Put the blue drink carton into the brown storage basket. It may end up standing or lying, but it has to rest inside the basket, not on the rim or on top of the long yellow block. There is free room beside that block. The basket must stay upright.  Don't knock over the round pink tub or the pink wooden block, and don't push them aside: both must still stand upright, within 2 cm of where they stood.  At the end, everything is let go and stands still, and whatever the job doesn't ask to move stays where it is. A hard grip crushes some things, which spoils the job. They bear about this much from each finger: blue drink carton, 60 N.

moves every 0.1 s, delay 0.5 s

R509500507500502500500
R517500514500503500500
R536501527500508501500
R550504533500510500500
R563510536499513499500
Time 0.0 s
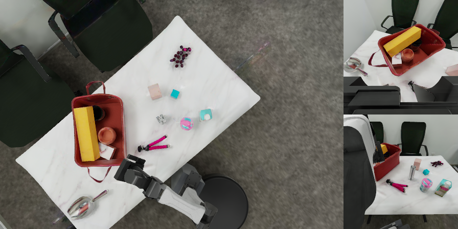C586 R450834212437569536548498588072

R567516535498515498500
R570519533497517498500
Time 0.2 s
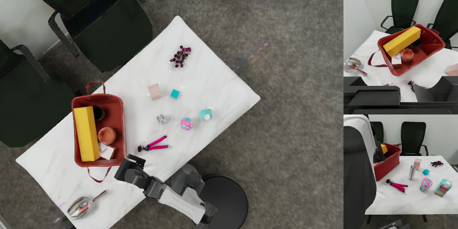C586 R451834213437568537549498587072

R570518531497518498500
R571518527497518499500
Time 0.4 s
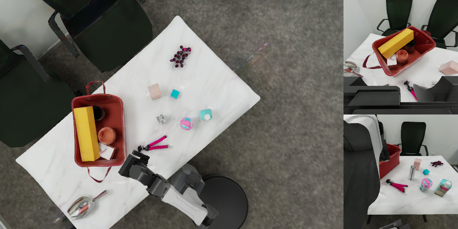C586 R459830222438565545558498582072

R571518524497519500500
R573518519497519500500
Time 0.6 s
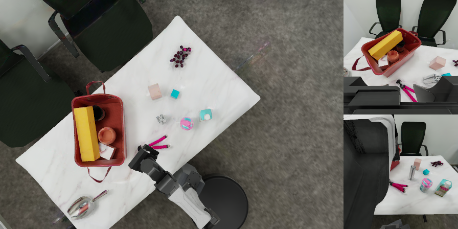C586 R470830230444563553567498574072

R572516517497519501500
R573517515498517501500
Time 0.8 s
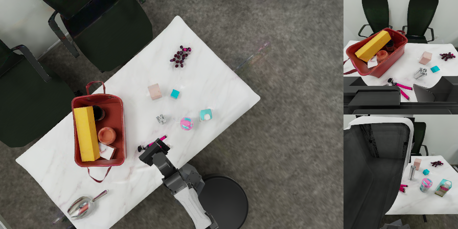C586 R483830237451562561577498564072

R572519514498516501500
R568529516497513501500
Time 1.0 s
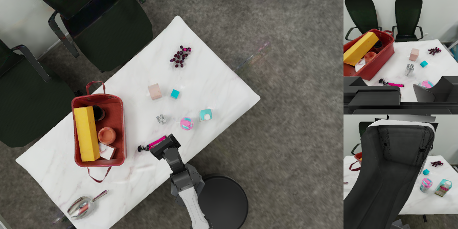C586 R497830243460562568585498552072

R563536519496510502500
R549541517495505503500
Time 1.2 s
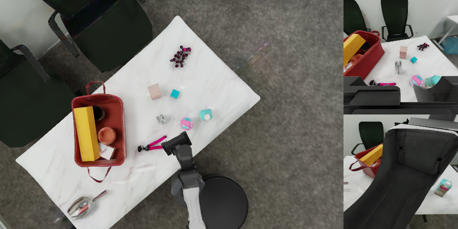C586 R510831247470561573592498539072

R538544515495501503500
R522539509495498503500
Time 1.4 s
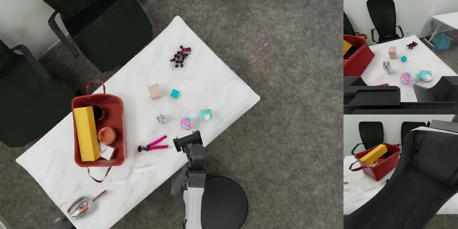C586 R524830251480559578596497526072

R513534505495497503500
R504527500495496503500
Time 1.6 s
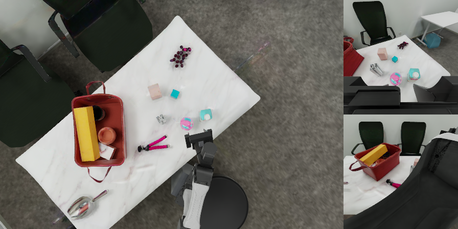C586 R537832255488558581598496517072

R500522497496497502500
R498519495496498502500
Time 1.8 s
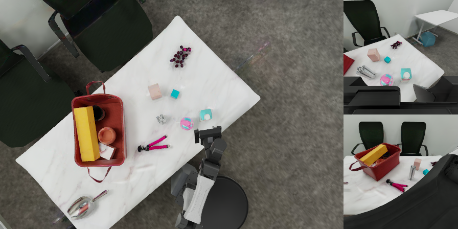C586 R545837259491558581599497513072

R498519495496499502500
R498519494495499503500
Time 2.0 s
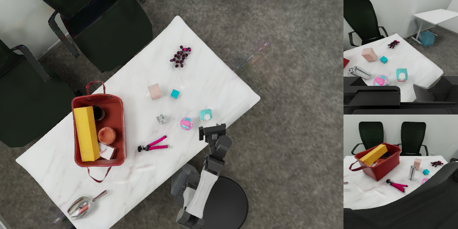C586 R549840261490559580599497514072

R498519494495499503500
R498515495496499502500
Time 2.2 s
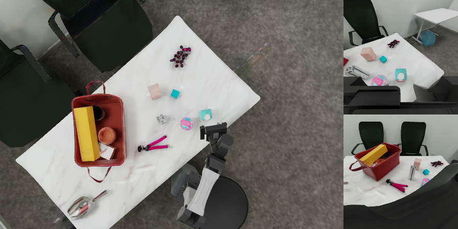C586 R549841261490559580599497515072

R499511497497499502500
R499506498
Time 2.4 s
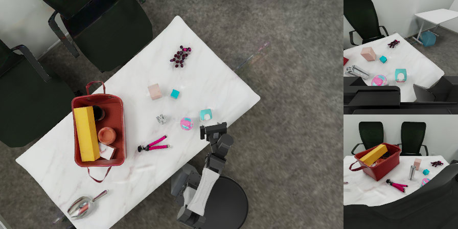C586 R549841262489558580599497515072

R500503499
R499502499
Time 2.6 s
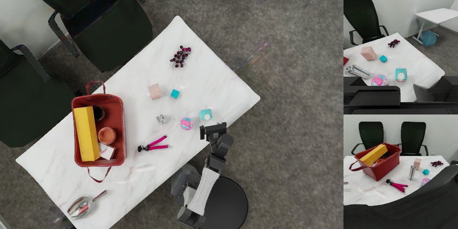C586 R549842261488559580599498516072

hold
hold
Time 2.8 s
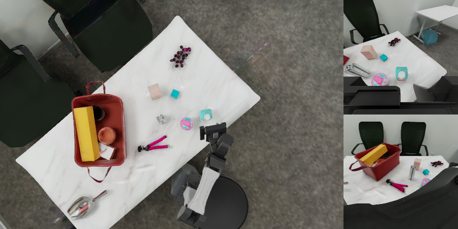C586 R549844260487560579599499516072

R501508505
R501516510500499500500
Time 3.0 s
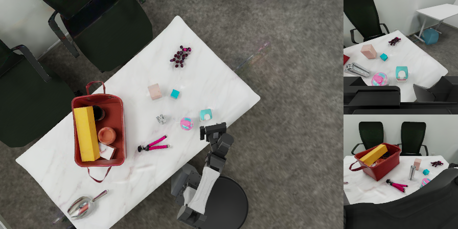C586 R549845260487561578599500517072

R500525518500498500500
R498530523500497500500
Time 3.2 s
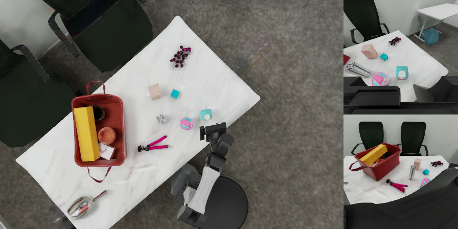C586 R549845260487561578599500517072

R495528527
R490525529
R489519527
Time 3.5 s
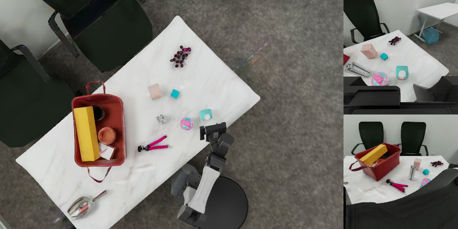C586 R549846261487561578599500517072

R492515524
R495509519
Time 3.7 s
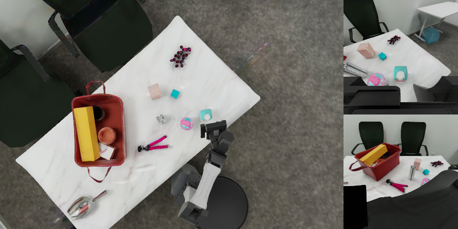C586 R550851264486561578599500517072

R497504516
R498497513
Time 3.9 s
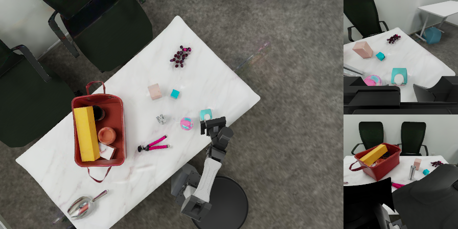C586 R549858269484561578598500520072

R499494511
R499491510502501499500
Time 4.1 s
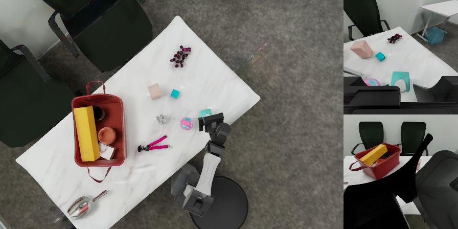C586 R548862273483562577598501521072

R499491509502501499500
R500491510503501498500
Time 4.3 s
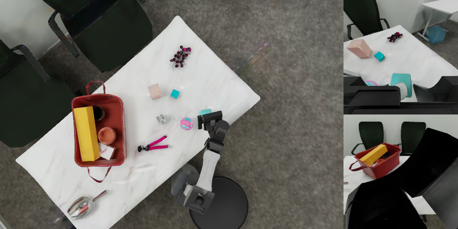C586 R547864274483563576598501521072

R500490510503501498500
R500490509503501499500
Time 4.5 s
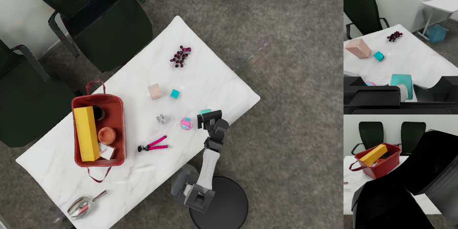C586 R547865274483563576598502520072

R501491507
R501494505
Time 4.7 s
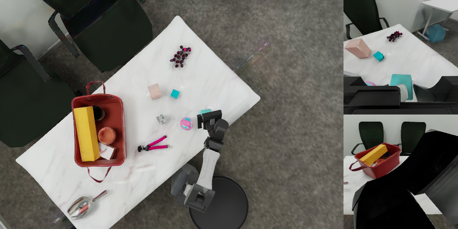C586 R547865274483563576598502520072

R501497503
R500498501
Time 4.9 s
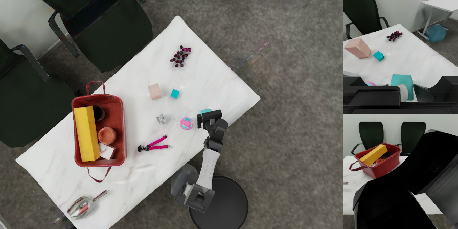C586 R547865275483563576598501520072

hold
hold
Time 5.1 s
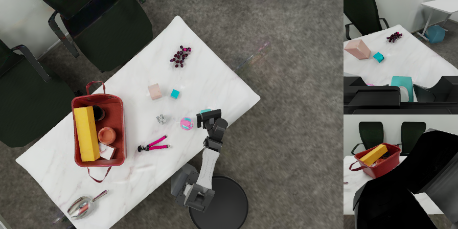C586 R547864276484562577598501520072

hold
R500500500500500500460
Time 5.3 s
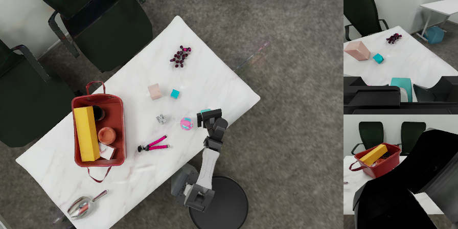C586 R547863277485562577598500519072

R500500500500500500460
R500500500500500500460
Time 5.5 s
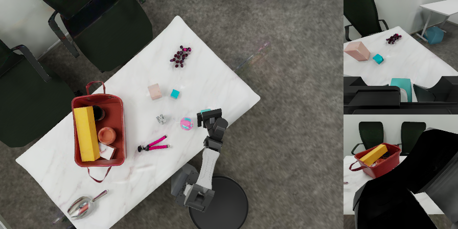C586 R547863277485561577598500519072

R500500500500500500460
R500500500500500500460
R500500500500500500460
